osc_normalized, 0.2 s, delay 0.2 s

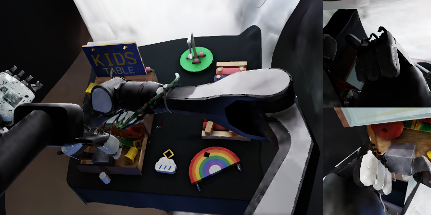R 307 150 48, -13 -20 -97, 3 -98 20, 46, tips 11 102 76, 11 31 82, 17 73 10, 36 72 1, 51 71 -11. L 412 369 142, 38 -2 -92, 80 -48 35, 17, tips 39 -92 72, 37 -48 74, 22 -73 14, 35 -72 0, 48 -70 -14. Camera -5 -194 724, 53 26 -80, 14 -97 -22

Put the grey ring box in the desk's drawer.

[-0.001, -0.002, -0.002, -0.004, 0.003, 0.003, -0.20, -0.001, 0.006, 0.001, 0.000, 0.000, 0.000, 0.000, 0.000, 0.000, 0.000, 0.000, 0.000, 0.000, 0.000, 0.000, 0.000, 0.000, 0.000, 0.000, 0.000, 0.000, 0.54, 0.000, 0.000, 0.000, 0.000, 0.000, 0.000, 0.000, 0.000, 0.000, 0.000, 0.000, 0.000, 0.000, 0.000, 0.000]
